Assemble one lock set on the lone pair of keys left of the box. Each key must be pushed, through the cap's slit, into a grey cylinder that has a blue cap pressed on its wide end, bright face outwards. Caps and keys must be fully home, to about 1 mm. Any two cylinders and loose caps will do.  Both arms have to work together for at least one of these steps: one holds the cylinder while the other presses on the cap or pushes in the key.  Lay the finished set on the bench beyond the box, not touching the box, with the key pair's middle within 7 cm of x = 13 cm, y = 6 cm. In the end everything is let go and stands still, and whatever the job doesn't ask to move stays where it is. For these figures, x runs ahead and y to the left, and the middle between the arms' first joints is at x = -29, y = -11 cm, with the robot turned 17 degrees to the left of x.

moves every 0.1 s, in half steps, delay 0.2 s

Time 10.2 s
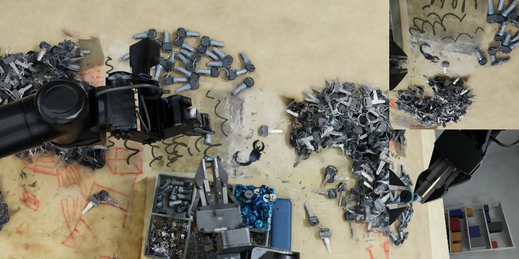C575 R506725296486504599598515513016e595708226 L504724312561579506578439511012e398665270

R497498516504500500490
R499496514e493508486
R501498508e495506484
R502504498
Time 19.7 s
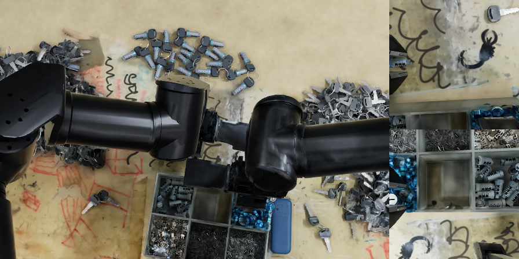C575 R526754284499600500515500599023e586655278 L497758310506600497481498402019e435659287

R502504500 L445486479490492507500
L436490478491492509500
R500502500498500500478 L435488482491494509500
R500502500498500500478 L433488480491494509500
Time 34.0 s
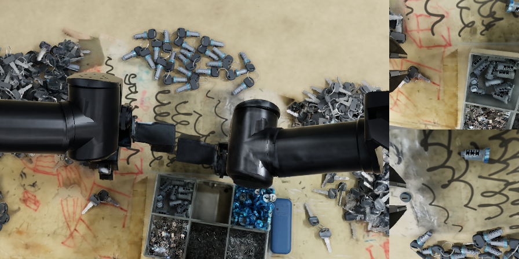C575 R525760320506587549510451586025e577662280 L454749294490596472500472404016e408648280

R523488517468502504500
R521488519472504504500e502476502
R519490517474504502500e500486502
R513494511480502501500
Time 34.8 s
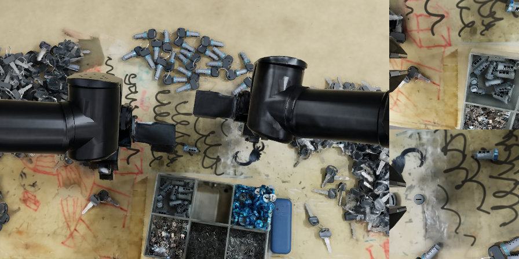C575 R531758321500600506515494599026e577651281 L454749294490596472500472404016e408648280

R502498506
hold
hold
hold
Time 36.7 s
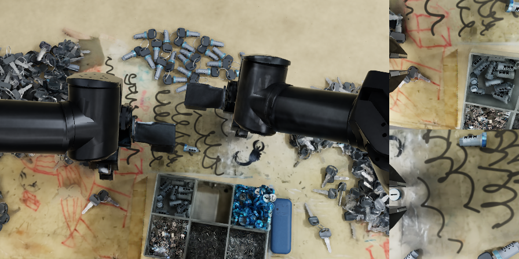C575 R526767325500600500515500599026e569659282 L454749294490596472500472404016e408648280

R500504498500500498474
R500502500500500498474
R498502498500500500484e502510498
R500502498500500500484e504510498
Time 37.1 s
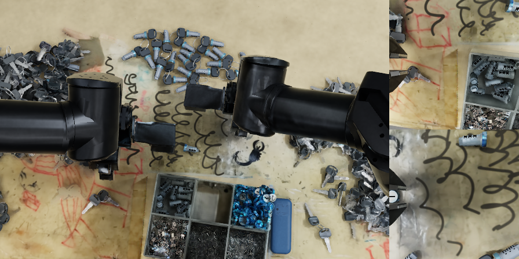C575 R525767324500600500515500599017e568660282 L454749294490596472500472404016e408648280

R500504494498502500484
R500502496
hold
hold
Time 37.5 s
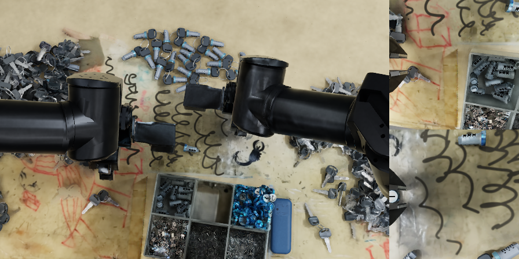C575 R525767325500600500515500599017e568661282 L454749294490596472500472404016e408648280

hold
hold
hold
R500486500
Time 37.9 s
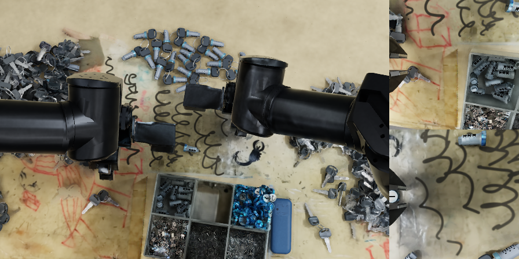C575 R525767325501600500515500599017e569660282 L454749294490596472500472404016e408648280

R500468500
R502442502502500504490 L522502493498492498500
R504422506506502508490 L543502485498484496500
R506430508506502506490 L545504487498486496500
R512448497507506514490e569488484 L555504484498484496500
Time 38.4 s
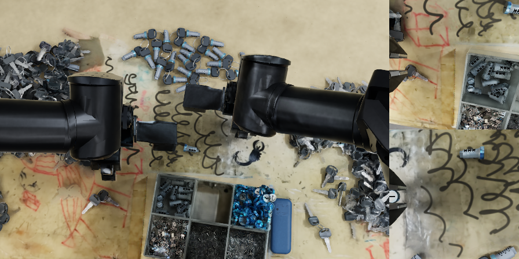C575 R525761322499600499515501599017e572657281 L457749293492595471504472404016e409650280

R517460483509508523490e598502468 L567504480498478494500
R523472477508510524490 L565504480496482492500
R520472475508508524490 L563504480496480494500e529526508
R518468475510508525490 L569504478498476494500e533526508
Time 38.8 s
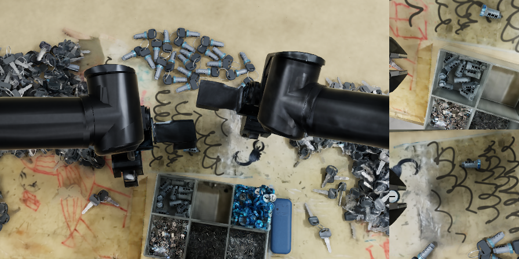C575 R528752319488599504519498598017e586654277 L468749290499595470516470406016e414657281

R523472479507508522490 L557504486500480494500
R523472477507508522490 L559504484496480494500
R522468473510510525490 L567504480496478494500
R525472476509510521490 L561504482498480494500e527504508
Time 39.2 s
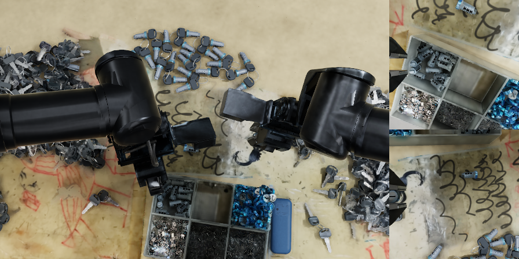C575 R531747314472595510524497597017e603655268 L480750286507595469529468410016e419662282

R526470472510510525490 L529504490498490496500e515480511
R526462466512510531490 L500504504
R540462461512514533490 L498502502
R538460460510514533490
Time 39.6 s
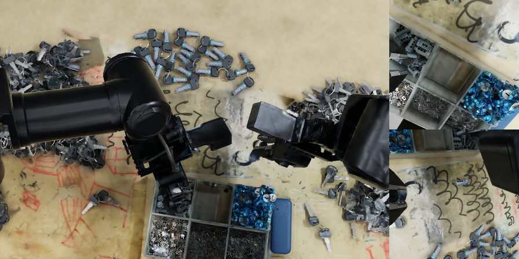C575 R534741307455587518531496595017e617655254 L489750283514594468537465414016e422664283

R528480474505510518490 Le506474508
R523484479505508514490 Le509470509
R517474477509506521490 L494500502
R526480474507508520490
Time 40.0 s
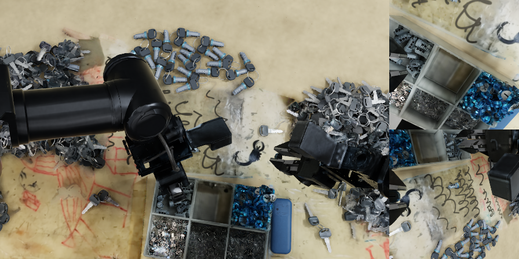C575 R539735300440576527538497592017e628654235 L490750284514594468537465414016e423662284

R519492485503506510490
R513490489503504508490 Le506478506
R509484489505504510490 Le508474507
R513488489504504508490 L496498502
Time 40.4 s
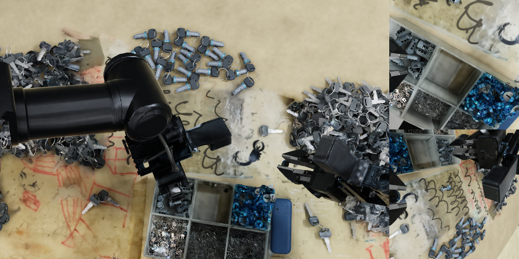C575 R542731296433567532542498591017e631653225 L489750283514594468537465414016e423660284

R511490491504504508490
R509490491503504508490
R509492491503504508490
R509490491504502508490
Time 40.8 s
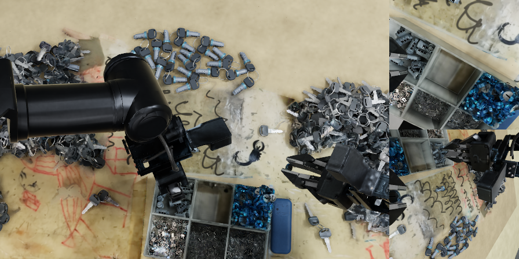C575 R544729294429561535544499590017e632652219 L489750284513594469537466414016e424658285

R510494493
R508498499 Le506488504
R502496502 Le506488504
R502496502
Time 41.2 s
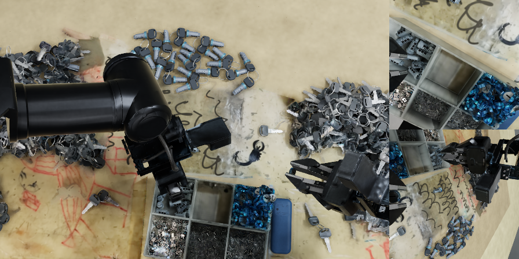C575 R545728292427558537545500589017e633651216 L489750283514594468537466414016e424657285

R502496504
R502496504
R500498502
hold
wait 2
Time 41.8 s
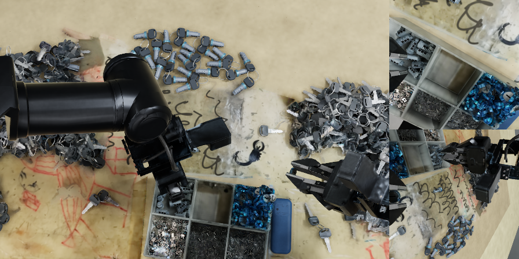C575 R545727292427558537545500589017e633651216 L489750284513594468537466414016e424656286

hold
L508520494496502500500
L511538487494504500500
L507538488
L503532488
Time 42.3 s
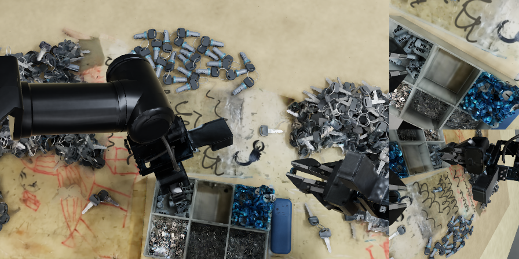C575 R545727292427558537545499589017e633651216 L490752283513593467536464414016e425656286

L503528492
L499526492
L500522494
L500518496
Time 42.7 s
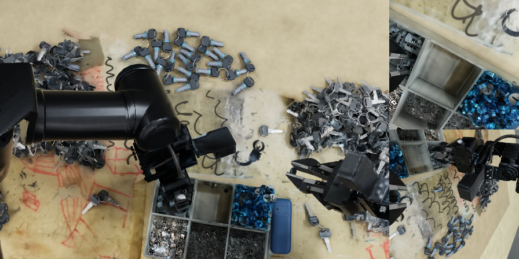C575 R545727292427558537545499589017e633651216 L492758281513593465535463414016e428660286

L500512498
L498512498
L500516498
L500518496
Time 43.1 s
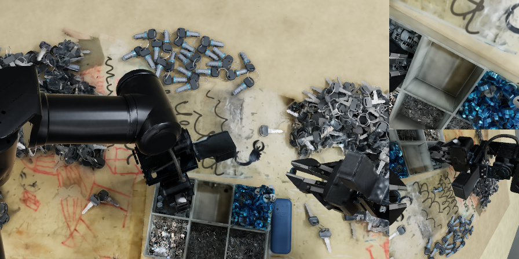C575 R545727292427558537545499589017e633651216 L492761279513593465535463414016e428662285

L498514496
L498508500
L498504502
L498504502500500500484
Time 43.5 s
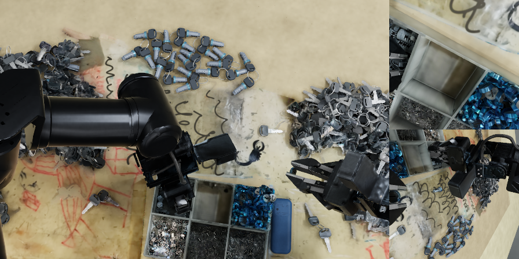C575 R545727292427558537545499589017e633651216 L492763279513593465535463414016e429663285

L498504502500500500484
L498504500498500502488
L498504500500500502488
L498502500500500500488
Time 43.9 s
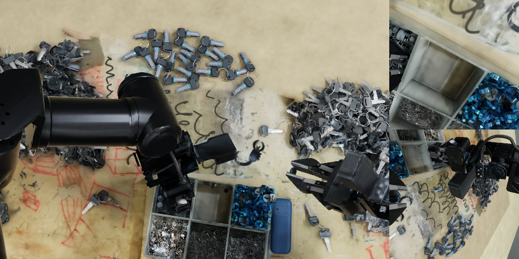C575 R545727292427558537545499589017e633651216 L492763279513593465535463414013e429663285

hold
hold
hold
hold
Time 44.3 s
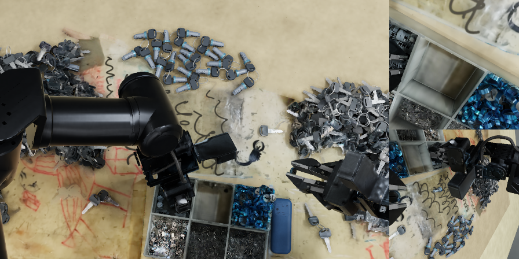C575 R545727292427558537545499589017e633651216 L492763279513593465535463414013e429663285

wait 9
R490498501508506501490 L496488504
R480496501516512503490 L495472510
R471502492518512503490 L493448520
R469504490520512503490 L498430530500498498490
R469506488514508503490 L498436530
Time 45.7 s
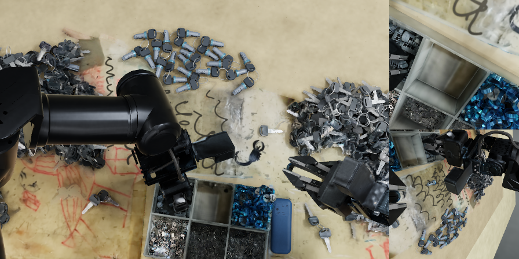C575 R543726294430553548551491585017e633652216 L491760280512593465535463414013e428662285

R465506488518510503490 L508446530494486492490
R462502494526516504490 L518450529485474487490
R453504485524516504490 L518456537485468487490
R453506485524514504490 L520456537485468487490
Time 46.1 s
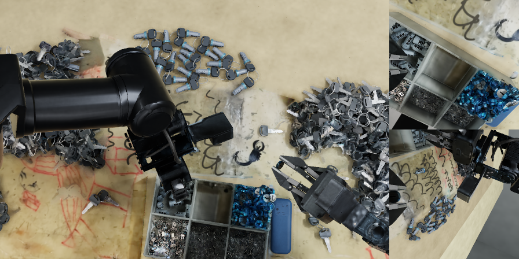C575 R538725295435542564560476576017e632655219 L492749284518590461540457419013e426656286

R451504487526514504490 L520456535485470485490
R455508489526514502490 L520458535485470485490
R453508487526514502490 L520458535483468485490
R453508489526516504490 L520458535483468485490
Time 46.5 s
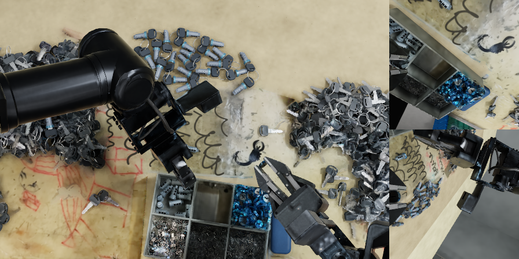C575 R530723295444524580570462560017e628664227 L496741290535583457552444435013e422655285

R451508489526514504490 L518460533485470485490
R453508491526514502490e450576529 L520460533485470485490
R453504493526516502490e445576520 L518460533483470487490
R455506491526516504490 L518460533483470487490
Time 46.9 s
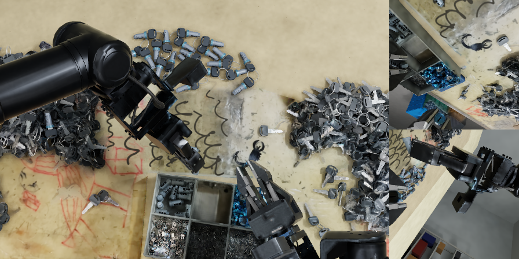C575 R522722294455503589577452541017e620677237 L500733296554573457557431455013e419655284

R453504493528516504490 L518462533485468487490
R458504499524514502490 L514466529485472487490
R466504498514508503490e461550482 L505478518491484491490
R481502509506504502490e480536473 L505484514494488494490
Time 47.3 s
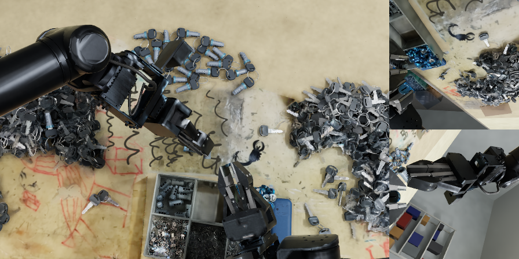C575 R514722294467482593582447519017e609690241 L504725302569562462558421477013e416656283

R491506515500504500490 L507484512494490494490
R491498517502504500490 L505486510496492496490
R491498515 L505488510496492496490
R491500513e493516480 L504488508496492496490
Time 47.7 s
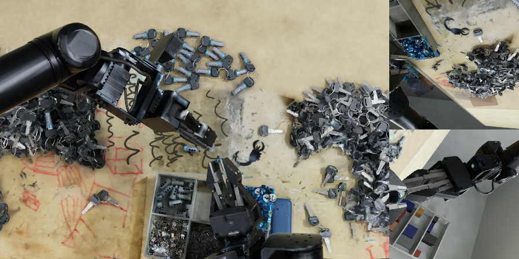C575 R510721296470476592583446513017e604696239 L506722305575557466556418486013e414656282

R493500512502502500490e494518474 L504488506496494496490
R497502510 L502488506498494496490
R493502510 L504488506498494496490
R495500508 L502490502
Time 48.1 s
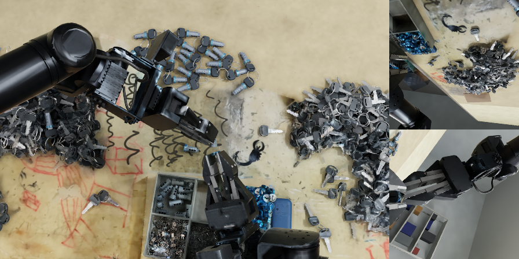C575 R508720299471475592584446512017e602699237 L506720306578555468555417491013e413657281

R498502504e497508488 L502494500
Re499508486 L502494500
R502508500 L502494500
R502506500 L502494500
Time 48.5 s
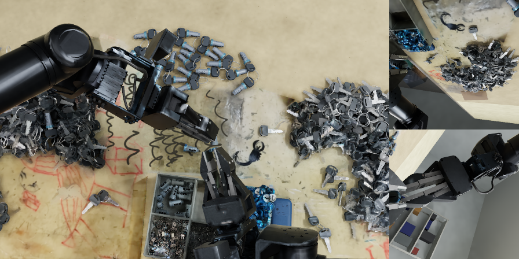C575 R507719300471474592584447512017e601700236 L507720307579554469554416493013e412657281

R502504500 L502494500
L502494500
L502496500
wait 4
R502502502506508502490
R502506502510518503490
R496510502510524505490
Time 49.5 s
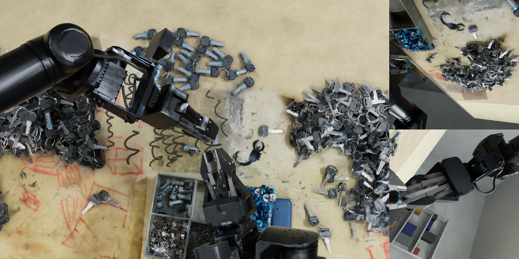C575 R508720300473474593584447510017e600701235 L507719307579553470554416493013e412657281

R494506502513528509490e441552462
R494504498506516506490e462538462
R498508494498506504490
hold
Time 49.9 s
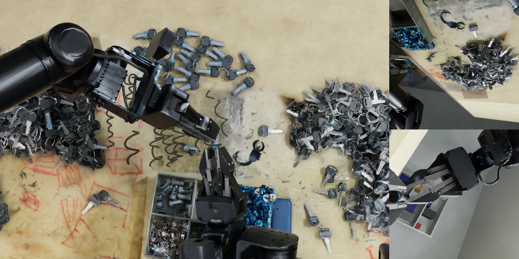C575 R509721301489465593586449491017e593707232 L507719307579553469554416493013e413656281

R496496500
R496496498
R496496498
R498498498
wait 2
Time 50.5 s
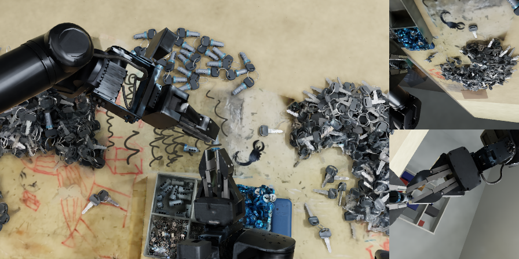C575 R509722301490466593586450490017e591709230 L507719307579553469554416493013e413657281

hold
R498496502500500498490
R498492506502500496490
R499492512
R499492516e496510476
R499492518e494512470
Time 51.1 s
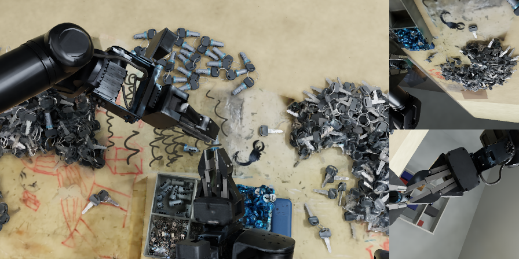C575 R508721301490465593585449490017e591709230 L507719307579553469554416493013e413656281

R501494514 L500500496
R501494512 L500500494
R499494508 L500500496
R500496504e497504490
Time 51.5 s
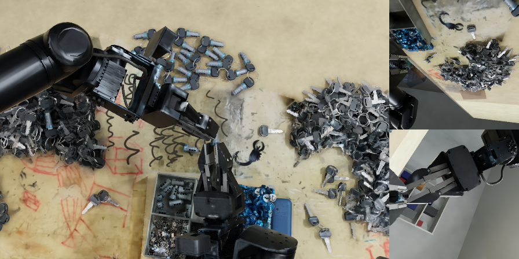C575 R508721304490465593585448490017e590710227 L507719308579553470554416493013e412656281

R500496504e497504490
R500496504
R500496504
R500496504
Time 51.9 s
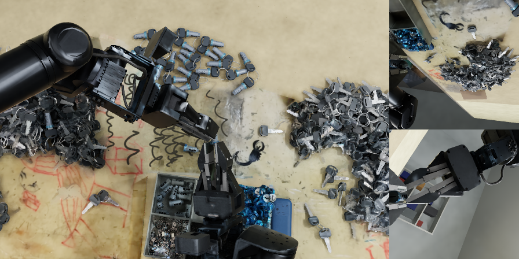C575 R508720304490465593585448490017e590711226 L507719308579553470554416493013e412656281

R500496504
R500496504
R500496504
R500498504
R500498502
R500496502
R500496504
R500498504500500500514
R500498502500500500506
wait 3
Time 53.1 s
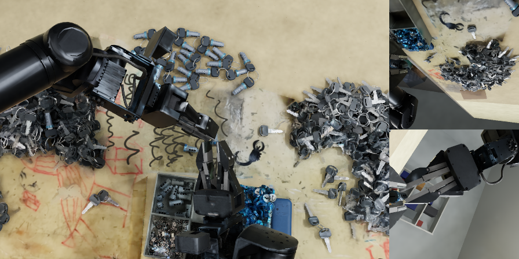C575 R508720304490465593585448490023e590711226 L507719308579553470554416493013e412656281

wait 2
R504508474
R507518447
R517528449486492493500 L502510506510498501490
R526530462473484488500e559476454 L503518516520496503490
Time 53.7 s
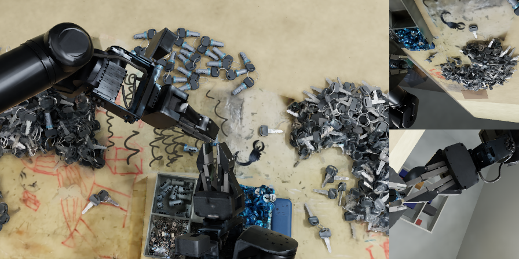C575 R508720302491464593585449489023e591710225 L507719307579553469554416493013e412657281

R537518482473484486500e570464464 L507522518528498502490
R540516493471484484500 L509528521534498504490
R538510500471484484500 L511528519534498502490
R538504502473484484500 L511528517534498502490
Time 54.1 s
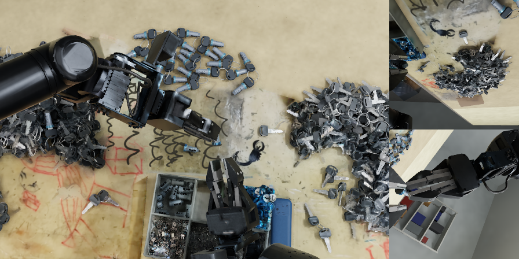C575 R512724297478481596581442508022e601705219 L508724309577560479556420480013e410657279

R536504504473482486500 L511528517536498504490
R538502506475482486500 L509528517536498504490
R540502505475484484500 L509528517534498502490
R540504503473484484500 L509530519534498504490
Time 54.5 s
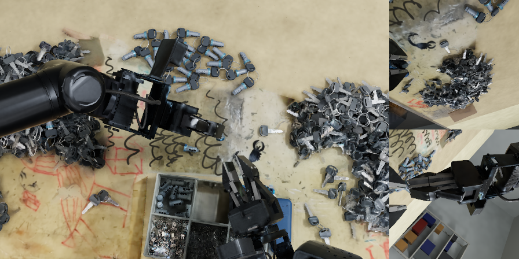C575 R518726297464505593572438531022e614694219 L510731312575565496559430460012e406660277

R538502504475482484500 L509532517534498504490
R539502508475482484500 L509532515534498504490e495536484
R541502507475484484500 L507534516534498504490e497540484
R541498509475484484500 L511530517534498502490
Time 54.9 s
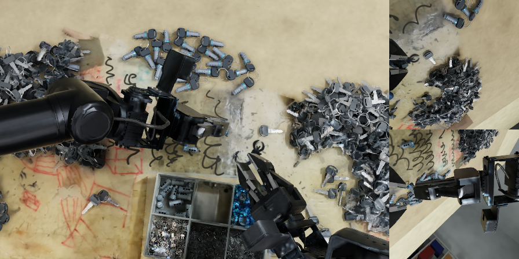C575 R525727297453528584559440554022e623681220 L512738316573567514561445443012e405664275

R541500507475484484500 L509532517534498502490
R541500509477484483500 L509534513534498504490
R541502509475484484500 L509538513532498504490
R541500511475484484500 L511536513532498504490
